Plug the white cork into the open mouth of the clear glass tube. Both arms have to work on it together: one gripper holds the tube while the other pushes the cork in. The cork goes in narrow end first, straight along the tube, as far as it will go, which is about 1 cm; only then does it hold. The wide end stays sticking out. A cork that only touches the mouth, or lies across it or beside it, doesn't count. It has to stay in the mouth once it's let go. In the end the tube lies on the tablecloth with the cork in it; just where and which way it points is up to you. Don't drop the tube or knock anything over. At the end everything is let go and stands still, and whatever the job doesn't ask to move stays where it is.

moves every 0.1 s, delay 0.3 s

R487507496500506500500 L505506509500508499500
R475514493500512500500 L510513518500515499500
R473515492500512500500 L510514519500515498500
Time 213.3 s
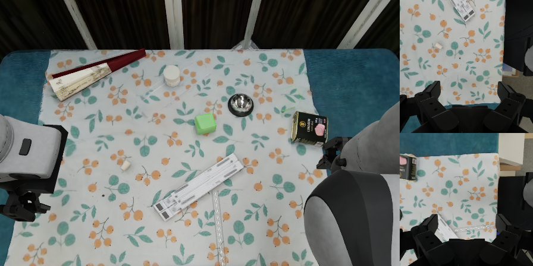C567 R564629278501600498496498400085e559545161 L437629283500600498496498400085e435544167

R468521489500514500500 L512520524499518498500
R466525488501516500500 L513523528498521497500
R471523489501514500500 L511520525499518498500
R469526487501515500500 L511523527498519498500
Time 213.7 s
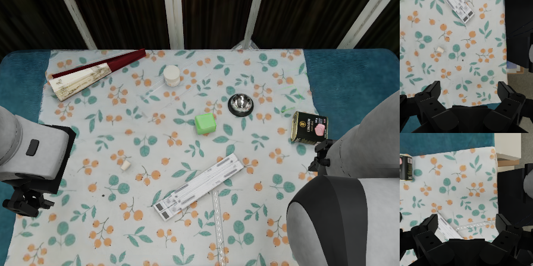C567 R559631277502600497488498401085e558545161 L439631286500600499485499401085e434543170

R468529487501517500500 L512526528498521498500
R472526488501515500500 L510523525498518498500
R472529488501516500500 L511526526498519497500
R471532488501517500500 L511528528498521497500
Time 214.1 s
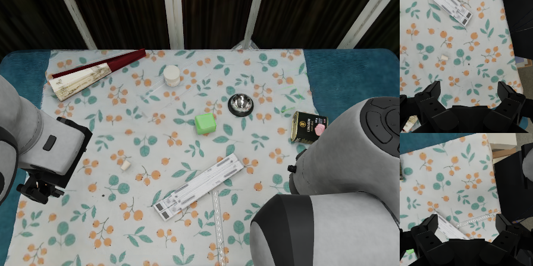C567 R549637275502600497474498403085e557545161 L443637291502600498467499406085e433540178

R475529490501515500500 L510525525499519497500
R474533490500516500500 L511528525498520497500
R473536491500518500500 L512531525498521497500
R478532492499515501500 L511527522498518497500
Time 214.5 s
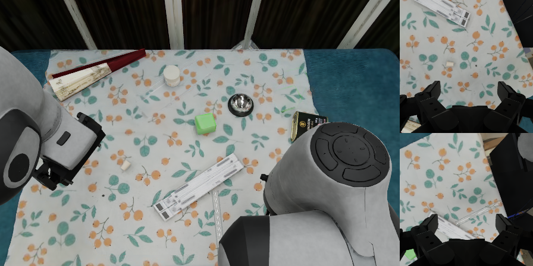C567 R541644272502600498460499408085e555545161 L445643297502600496449498414085e432537188

R477536492499516500500 L511530523498519497500
R476539492499518501500 L512533524498522497500
R481533493499515501500 L510527520498518497500
R481536492498516500500 L510531520498519497500
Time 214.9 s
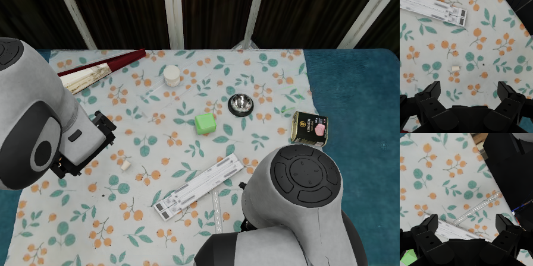C567 R534652270502600499447500415085e554544163 L448650303503600494434498425085e433536199

R481539493498519500500 L510534521498522497500
R480543493499521500500 L509538521498525497500
R482546493498523500500 L509541520497527498500
R486545494498523501500 L508541519497528498500
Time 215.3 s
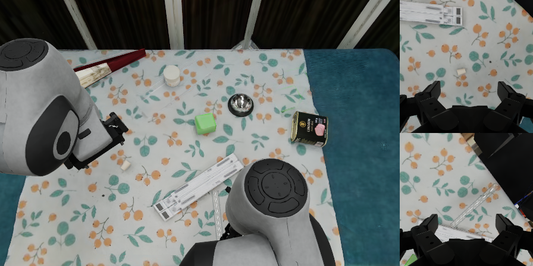C567 R528661268502600499435500424085e552542168 L451658307503600492420498440085e435536209

R489543495498524501500 L508541518497528498500
R492540497498524501500 L507538517497528498500
R494537497498524501500 L506537515497528498500
R495533497497524501500 L506534513497528498500
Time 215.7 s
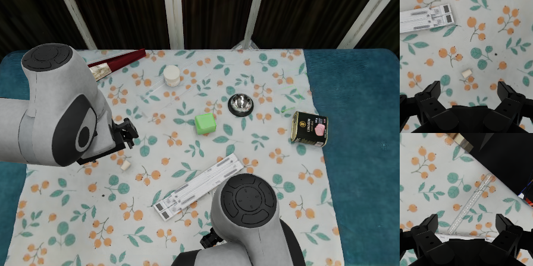C567 R523672267502600499420501439085e550539178 L453667311502599489407498464085e438538220

R496528497497523501500 L505531511498527498500
R497521498498517501500 L505523509498520498500
R497517499498516501500 L503520508499520499500
R498513499499516500500 L502518507499520500500
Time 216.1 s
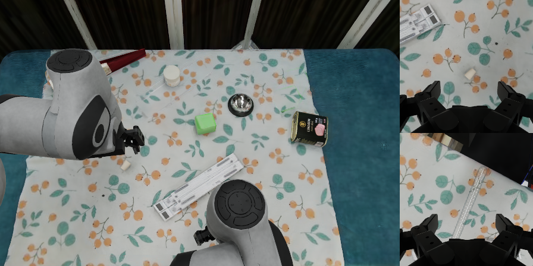C567 R521681266502600498409501459085e547538189 L454677313500599485400498491085e441541229

R498511500499515500500e496501517 L501516507499519500500
R498509500499515500500 L500516506499520500500
R498508500499517500500 L500516506499521500500
R497506500499516501500 L499515506499519501500
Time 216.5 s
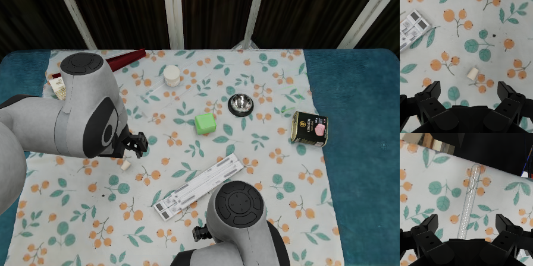C567 R521685266501600497403500474085e547537195 L455681314498599484401500510085e443543234

R497505500499511501500 L499514506499522501500
R497504500499507502500 L498513506498525501500
R497504500499504502500 L498511506498527501500
R497504499499503501500 L498510505498528501500
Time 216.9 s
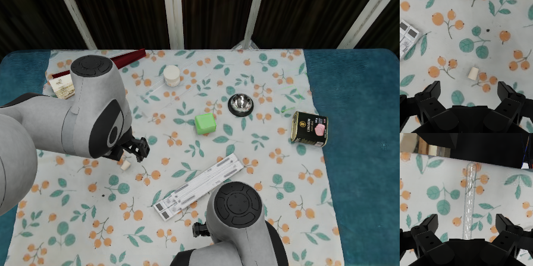C567 R521686266502600497401501487085e546537197 L455684314495598483404500529085e444544237

R497504499498503501500 L498508505498520501500
R498504499 L498507504499513501500
R498503500 L497506504499507500500
R499502500 L497505504500504500500
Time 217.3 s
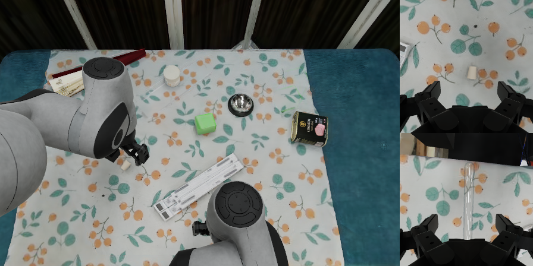C567 R521686266501600497400501491085e546538197 L455686315490598483414500551085e444545239

L497505504
L497505503
L498505503
L499504503
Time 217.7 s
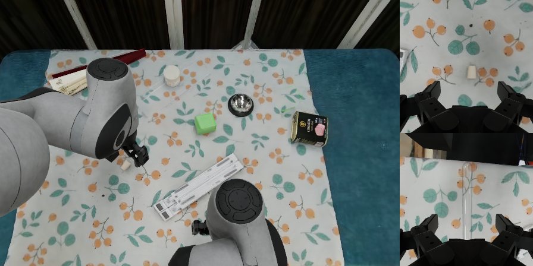C567 R520687266500600495400500492085e546537199 L456686315489598483418500557085e445546239

L500503502
hold
hold
hold
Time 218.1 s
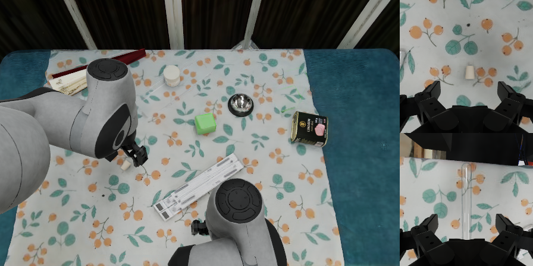C567 R520688266500600495400500492085e546537200 L455687316488598483419500558085e444546240

hold
hold
R501510499499500500460 L498510499500500500460
R501520499498500500460 L497519498500500500460
R501526497497500499460 L496525497499500500460
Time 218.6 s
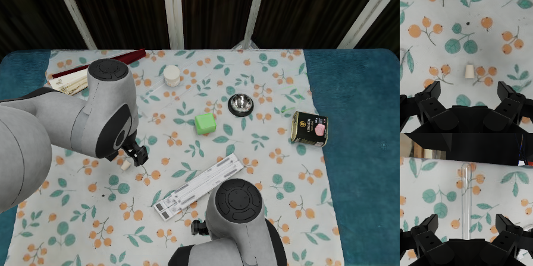C567 R520688266500600495400500492085e546538200 L455688316488598483419500558085e444546241

R500530496496500500469 L496528496499500500468
R498528495496500502478 L497525496499500500476
R496525496496500503486 L499521498500500500485
R495520497497500503495 L500516499500500500494e494507511
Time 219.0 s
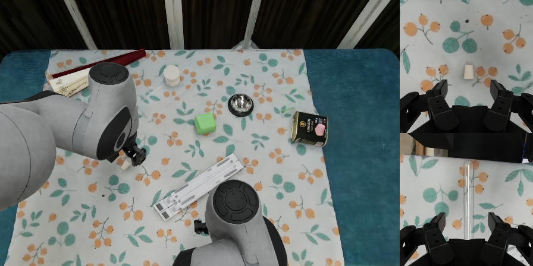C567 R521691267502600495400502493059e547538206 L454692316488598483419500558060e445548243

R496517498498500502500 L500512499e492506510
R496513499 L499508500
R497512499 L499507501
R496512499 L500508501
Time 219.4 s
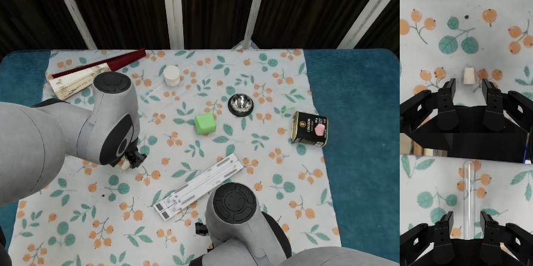C567 R521697266501600494400501493041e552539218 L454698315488598483420501560041e445550247

R496512499 L501510500
R497510498 L502508500500497501500
R497508498 L501506500500497501500
R499506499 L501504501500497501500
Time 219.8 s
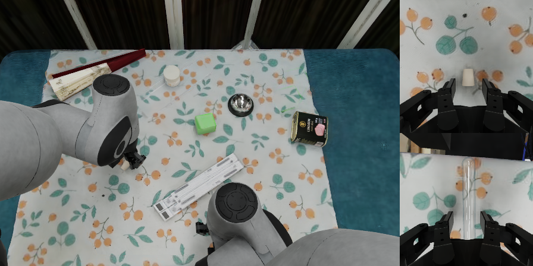C567 R521699266500600493400500494041e553541223 L454700315489598483420501560041e443551249

R499505500 L501502501
R499505500
R499505499
R499504499
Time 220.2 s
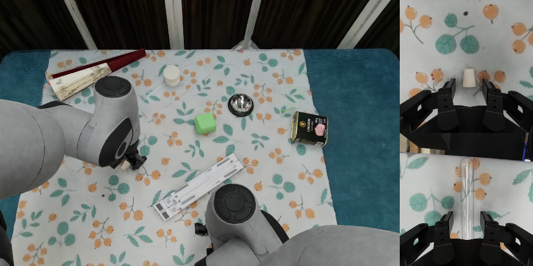C567 R521701266500600493400500494041e552541224 L454701315489598483420501560041e443552250

R499503499
hold
hold
hold
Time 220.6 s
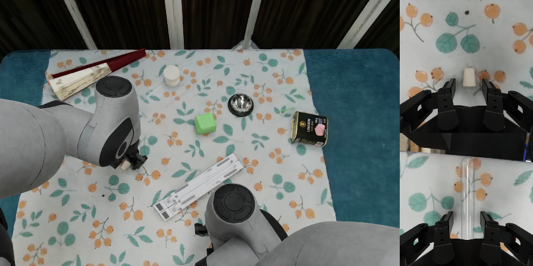C567 R520701265500600493400500492041e552542225 L454702315488598483419501558041e444552250

hold
hold
R500499500500501500460 L500499500500501500460
R500499500500501500460 L500500500500501500460
R499499500500500500463 L500500500500500500463
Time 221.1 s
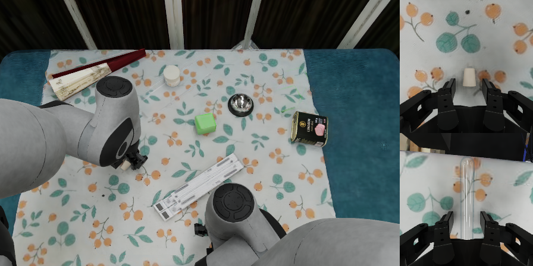C567 R520702265500600492400500492041e552542226 L454702315488598483418501558041e444553250

R499498498499500500472 L500500500500500500471
R500500500500500500500 L500500500
L500500500500500500504
hold
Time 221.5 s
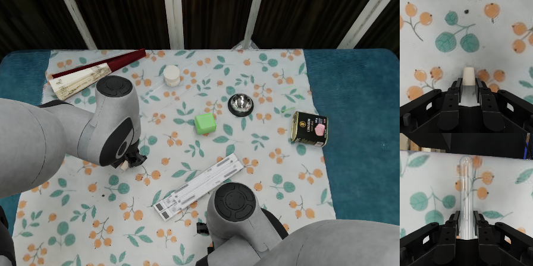C567 R521701266500600493400500493019e552542226 L454702316488598483419500558019e444552250

R500500500500500500514
hold
hold
R500500500500500500493
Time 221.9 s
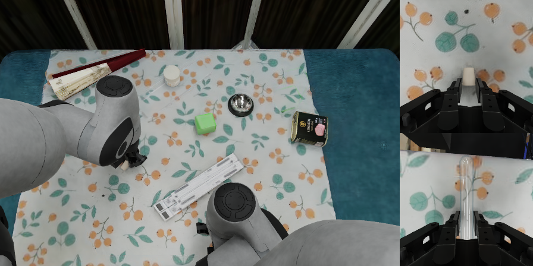C567 R521701266501600493400500493019e552542226 L454702316488598483419500558023e444552250

R500500500500500500487
R500500500500500500488
hold
hold
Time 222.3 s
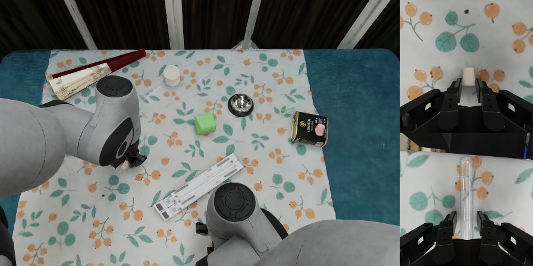C567 R521701266501600493400500493027e552542226 L454702316488598483419500558023e444552250

hold
R500500500500500500480 L500500500500500500477
R501500500500500500480 L500500500500500500477
R500500500500500500481 L500500500500500500480
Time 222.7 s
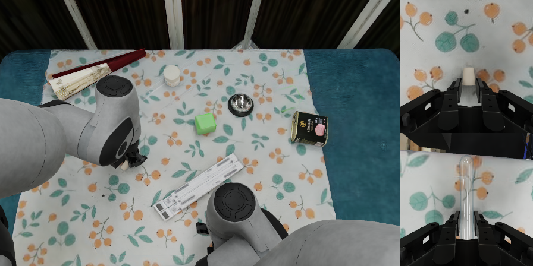C567 R521701266501600493400500493020e552542226 L454702316488598483419500558023e444552250

L500500500500500500482
L500500500500500500482
L500500500500500500482
hold
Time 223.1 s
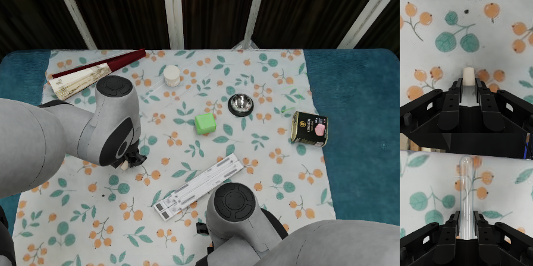C567 R521701266501600493400500493019e552541225 L454702316488598483419500558019e444552250

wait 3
R501487498 L500487500500498500490
R501474496500498500490 L500473500500497500490
R502454498500490500490 L501454498499488500490
R506438500501481498490 L503436495499480501490
R509428505502476497490 L505426491498475501490
R509424508503474498490 L507423488498473500490
R508432509502473498490 L509432484498472500490
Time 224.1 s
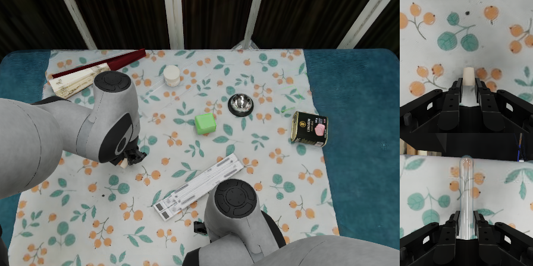C567 R519696266498600491400497493019e551540218 L454697317489598482416500554019e443551247

R507441509501473499490 L509443482498471500490
R507458509500474500490 L510460479498471500490
R507472510498473500490 L511472478497471500490
R507485511498473499490 L511484476497471499490
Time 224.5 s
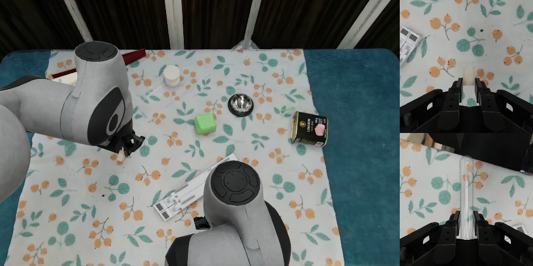C567 R520677270502600494404500472019e549537194 L456677316493598479404500530019e442544236

R507492511497473499490 L511491474497471499490
R506496513497473499490 L511495472497471499490
R506499514496473499490 L511495472497471499490
R505500516496473500490 L512494472498471499490
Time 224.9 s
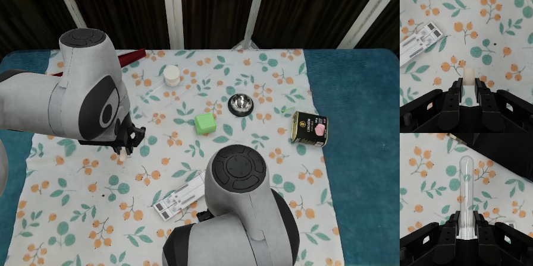C567 R521669275503600497413501451019e550537187 L459670313499597477400500501019e441541230

R505501518496473500490 L513493473498471499490
R504501520496473500490 L513493474499471499490
R503501521497473500490 L514494474500471499490
R501501521497473500490 L514495475500471498490
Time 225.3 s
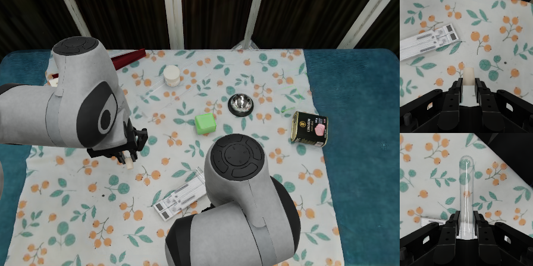C567 R522668280505600497426502433019e551537191 L462670307506597475404499473019e441540227

R500501521498473500490 L515495475500471498490
R498501520498473500490 L515495476500471498490
R496501519498473500490 L515495478501471499490
R493501516498473500490 L516495479501471499490
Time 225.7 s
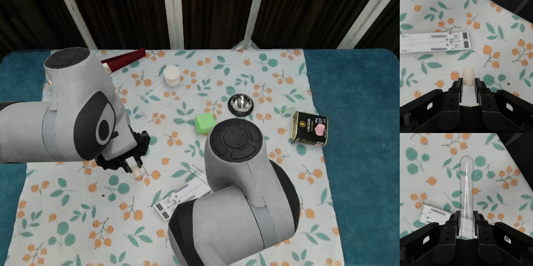C567 R523668286506600497443501418019e551537197 L466670302514596476416499446019e440539222

R491501514498472500490 L517495480501471499490
R490501510499472500490 L517495482501471498490
R489501507499473500490 L516495484501471498490
R491501503499479500490 L511495486501479499490
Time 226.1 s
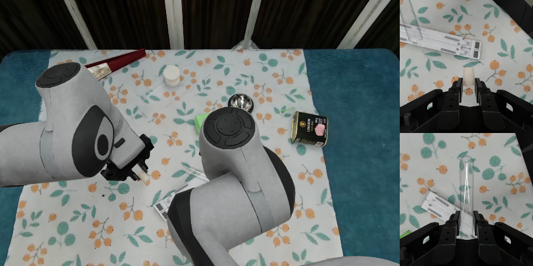C567 R522668291507600498463501407019e552537202 L470670298521596480434499424019e440538217

R491500501499479500490 L510495488501480499490
R493500500499479500490 L510495490501480499490
R494500500499480500490 L509496491501481499490
R495500500499485500490 L510497491500479499490
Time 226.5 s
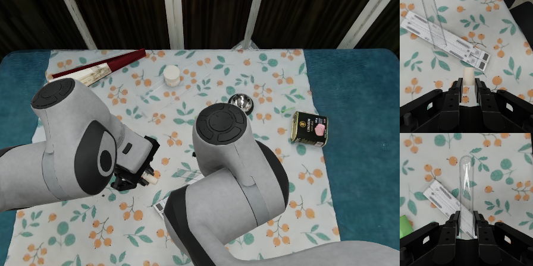C567 R520668293507600499482501402019e552537205 L474669295527595486456499410019e440537213

R496500500499489500490 L510497491500476499490
R497499500499492500490 L507497492501482499490
R498499500499493500490 L506497492501481499490
R498499500499494500490 L506496493501478498490
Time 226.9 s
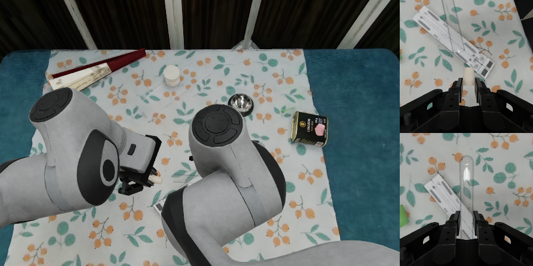C567 R519668293507600500494500400019e552537205 L477669295529595491474499403019e440537210

R498500499499494500490 L504496493501482499490
R498500499499495500490 L503496492501489499490
R499500499500497500490 L501496492501494500490
L501496493501497499490
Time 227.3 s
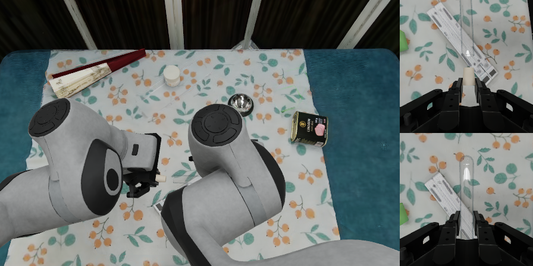C567 R518668293507600500497500400019e552537206 L479669295532595497494499400019e440536208

L501497493
L501497493
L500498494
L500498496
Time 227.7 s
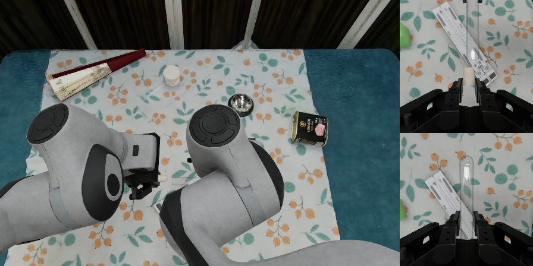C567 R518668293507600500500500400019e552537206 L479669294532595499500498400019e440536207

L500499498
hold
hold
hold
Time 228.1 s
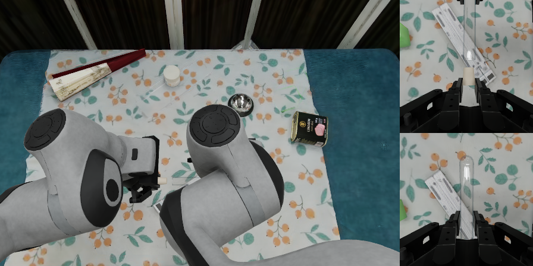C567 R518668293507600500500500400019e552537206 L479668293533595500501499400019e439536205

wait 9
L503502502
L505502503
L507502503
L508502503
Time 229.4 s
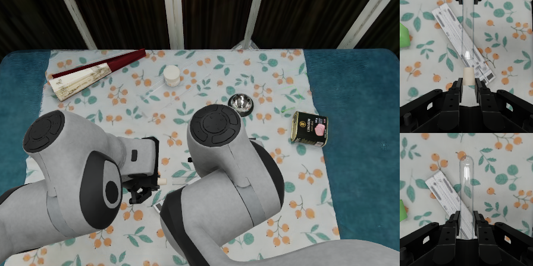C567 R518668293507600500500500400019e551537206 L479668292533595500501499400019e439536204

L508501503
L508500502
L506499502
L505499502
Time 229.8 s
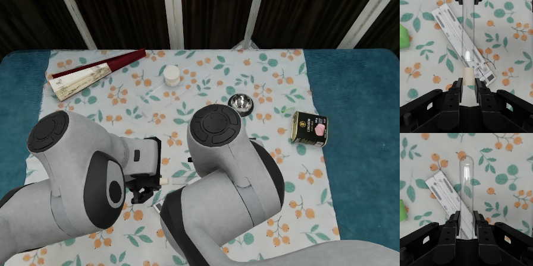C567 R518668293507600500500500400019e551537206 L480669293532595500501499400019e440536205

L503499502
L503499502
L503499501
L503499501
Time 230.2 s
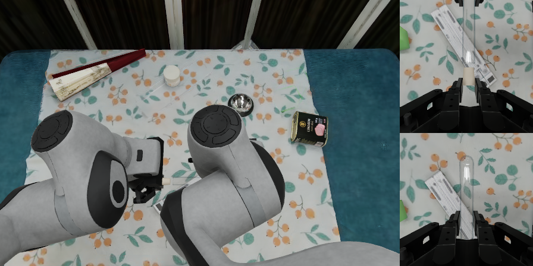C567 R518668293507600500500500400019e551537205 L481669293532595500501500400019e440536206

L502499501
L502500501
hold
hold
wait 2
